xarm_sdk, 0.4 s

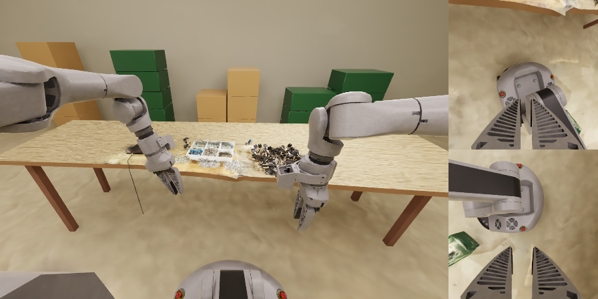R 148 -212 100, 0 0 -100, 100 -8 0, 40. L 282 207 104, -9 -33 -94, -24 -91 34, 19. Base. Camera -236 24 590, 86 1 -51, 1 -100 0
right.set_servo_cartesian([147.6, -211.5, 99.7, -180.0, -0.1, 85.3])
right.set_gripper_position(281)
left.set_servo_cartesian([282.0, 207.3, 104.0, 160.0, 0.1, -14.8])
left.set_gripper_position(136)
base.move(0.0, 0.0, 0.0)

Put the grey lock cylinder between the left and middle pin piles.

right.set_servo_cartesian([147.5, -211.5, 99.7, -180.0, -0.1, 85.3])
right.set_gripper_position(284)
left.set_servo_cartesian([282.1, 207.2, 104.1, 160.0, 0.1, -14.8])
left.set_gripper_position(135)
base.move(20.1, -1.6, 0.0)
